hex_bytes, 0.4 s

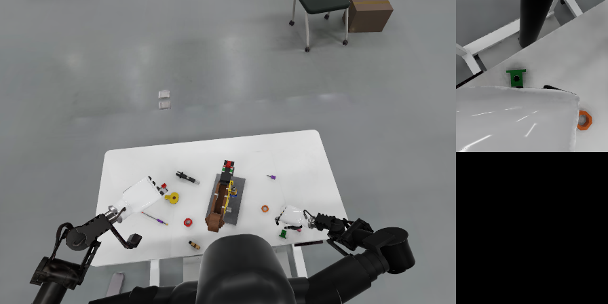R 215 1168 286, -27 91 -32, -89 -11 44, 27, tips -57 133 184, -66 178 196, -55 135 143, -77 133 138, -98 136 136. L -242 797 299, 8 90 42, 90 -25 35, 24, tips 24 135 191, 31 178 202, 30 137 150, 52 135 148, 72 138 148. Camera 1229, -2 87 50, 100 2 0

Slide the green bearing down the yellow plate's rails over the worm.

7D472088F97771A7AAA35800800800800800800800800800800800800800800800800800800800800800AAE800800800800800800800800800800800800800800800
